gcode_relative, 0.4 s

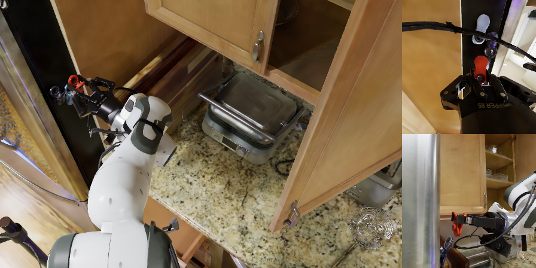R 383 424 510, 15 98 15, -99 15 -1, 33. Camera -134 -256 1480, 47 25 -85, 48 -88 0

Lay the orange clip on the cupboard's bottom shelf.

G91 G1 X0.5 Y-0.6 Z0.3 A0.2 B0.0 C0.2 S0.3
